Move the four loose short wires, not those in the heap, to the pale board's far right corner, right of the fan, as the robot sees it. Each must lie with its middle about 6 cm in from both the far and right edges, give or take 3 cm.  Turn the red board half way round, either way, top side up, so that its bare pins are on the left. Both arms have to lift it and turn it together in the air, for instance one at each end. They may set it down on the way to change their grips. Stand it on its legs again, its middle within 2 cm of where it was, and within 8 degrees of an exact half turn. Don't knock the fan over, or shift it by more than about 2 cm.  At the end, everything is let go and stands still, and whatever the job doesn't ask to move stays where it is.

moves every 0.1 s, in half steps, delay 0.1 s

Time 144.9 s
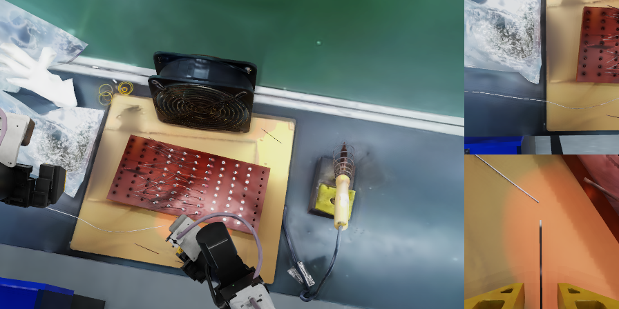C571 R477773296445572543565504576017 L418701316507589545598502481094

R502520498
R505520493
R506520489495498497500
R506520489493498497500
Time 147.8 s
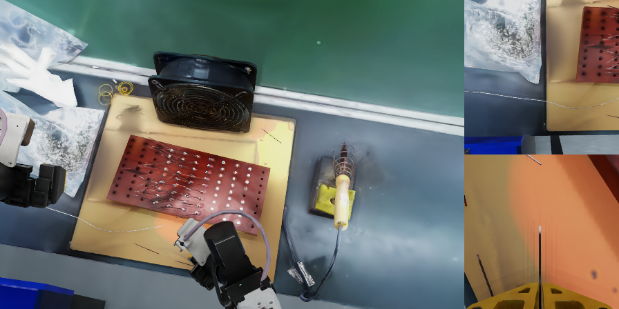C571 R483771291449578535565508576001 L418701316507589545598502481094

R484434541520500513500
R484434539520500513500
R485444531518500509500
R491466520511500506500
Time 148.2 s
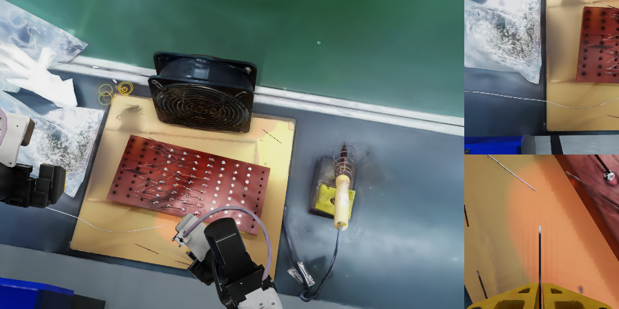C571 R481766295446575539564506576001 L418701316507589545598502481094

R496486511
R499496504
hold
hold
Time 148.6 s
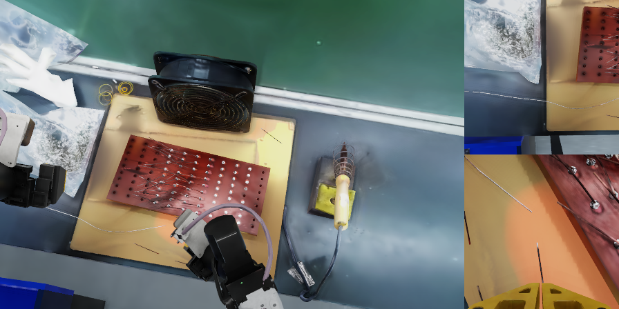C571 R481763296445572542564505577000 L418701316507589545598502481094

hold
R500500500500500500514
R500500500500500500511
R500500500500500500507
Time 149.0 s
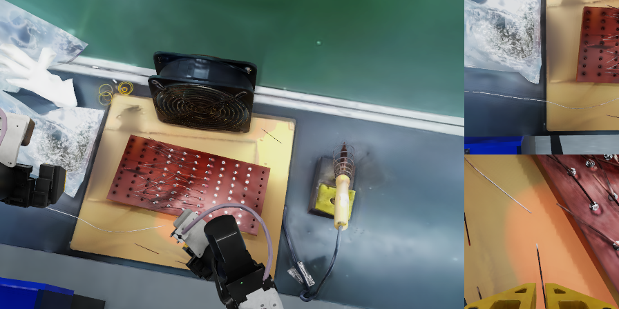C571 R480763296445572542564505577008 L418701316507589545598502481094

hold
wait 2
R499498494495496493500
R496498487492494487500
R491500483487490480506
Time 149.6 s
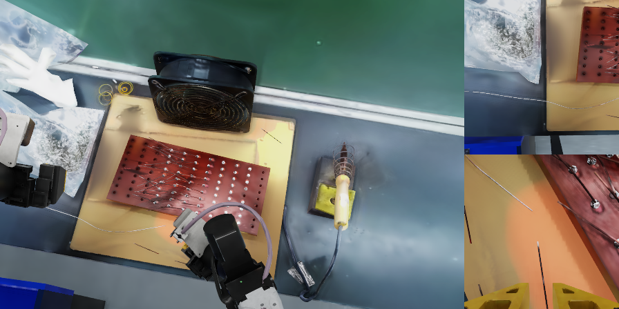C571 R481763296446574540564505577012 L418701316507589545598502481094

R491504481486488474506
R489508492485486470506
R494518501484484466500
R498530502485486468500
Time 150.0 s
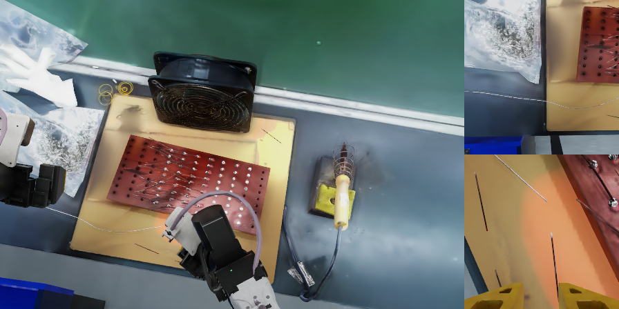C571 R480761294452583529560506580019 L418701316507589545598502481094

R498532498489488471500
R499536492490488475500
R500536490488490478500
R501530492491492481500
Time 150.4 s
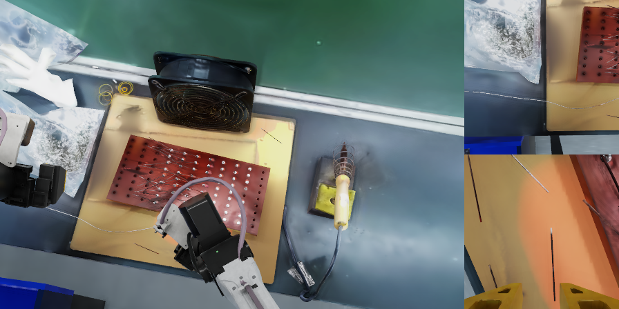C571 R480763295461590521556505583020 L418701316507589545598502481094

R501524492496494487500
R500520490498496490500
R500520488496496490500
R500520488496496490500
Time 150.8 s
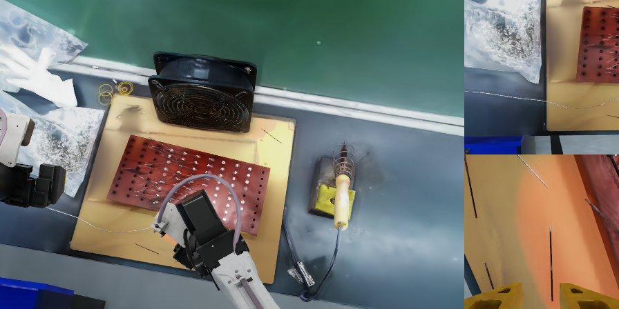C571 R480764295464591519555504584020 L418701316507589545598502481094

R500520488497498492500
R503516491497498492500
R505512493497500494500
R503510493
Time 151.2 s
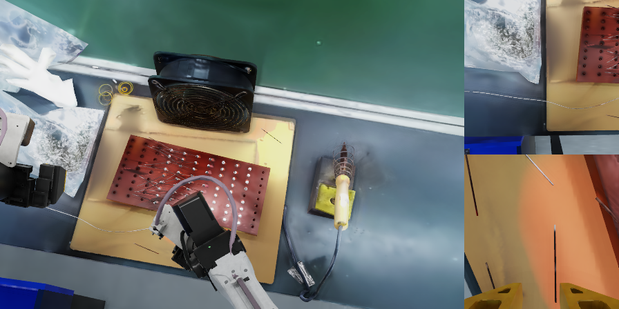C571 R480765294466592518554503584020 L418701316507589545598502481094

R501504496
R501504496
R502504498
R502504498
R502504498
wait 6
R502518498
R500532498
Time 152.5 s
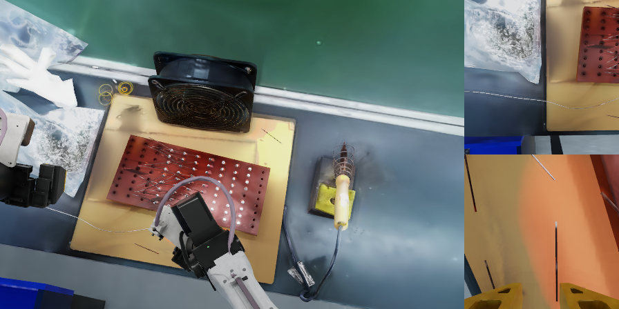C571 R480766294467593518554503584020 L418701316507589545598502481094

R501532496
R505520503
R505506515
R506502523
